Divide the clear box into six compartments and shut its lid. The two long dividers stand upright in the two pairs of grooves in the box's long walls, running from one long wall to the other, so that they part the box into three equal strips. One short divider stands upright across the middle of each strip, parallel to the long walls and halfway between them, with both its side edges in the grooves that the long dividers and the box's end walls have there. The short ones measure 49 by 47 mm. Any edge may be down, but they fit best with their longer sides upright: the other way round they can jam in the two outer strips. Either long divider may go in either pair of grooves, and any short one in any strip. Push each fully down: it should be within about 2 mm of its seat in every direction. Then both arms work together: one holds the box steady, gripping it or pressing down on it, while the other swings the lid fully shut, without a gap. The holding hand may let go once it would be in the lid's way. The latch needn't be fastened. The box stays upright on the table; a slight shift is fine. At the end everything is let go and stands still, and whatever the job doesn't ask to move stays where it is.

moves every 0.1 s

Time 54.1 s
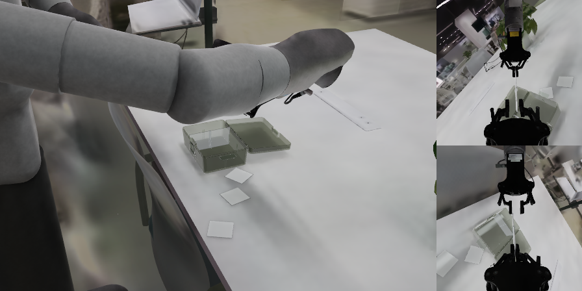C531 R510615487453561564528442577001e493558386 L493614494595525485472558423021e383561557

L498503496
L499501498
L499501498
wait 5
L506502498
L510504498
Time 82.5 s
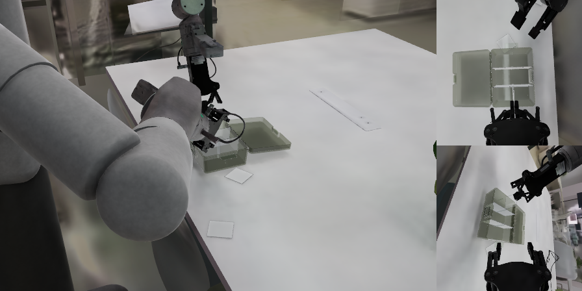C531 R500626477529553580552421534058e480569348 L493634511515593465408501462001e415535549

hold
hold
hold
hold
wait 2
L500505500
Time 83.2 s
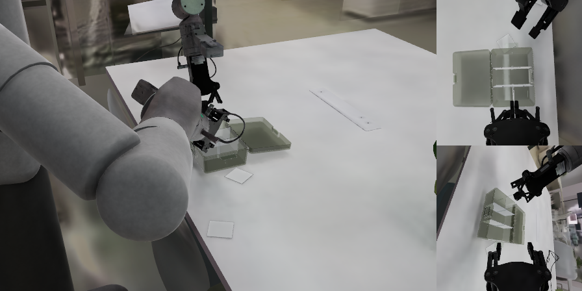C531 R500626477529553580552421534058e480569348 L493634511515593465408501462001e415536549

L500509499
L500509499
L500506499
L500505500
L500506499
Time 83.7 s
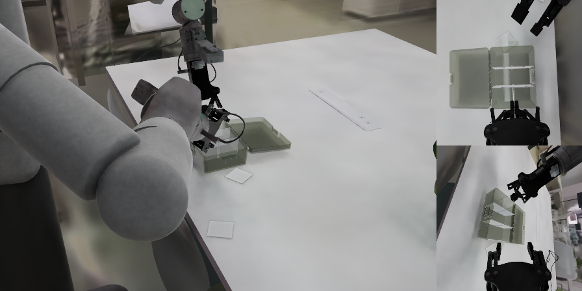C531 R500626477529553580552421534058e480569348 L493637511515592465408501461001e416537548

L500507499
L500507500
L499506500
L499503500
hold
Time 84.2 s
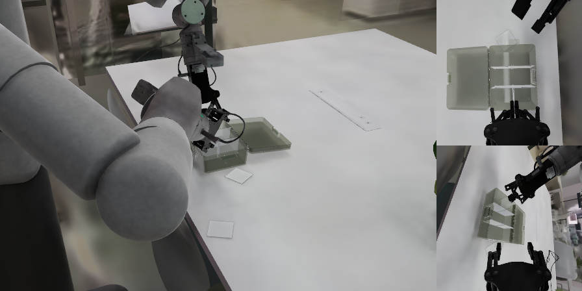C531 R500626477529553580552421534058e480569348 L493639511515593465408501461001e416538548

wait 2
L500505499
L500508499
L499509500
L499507500
L499507500
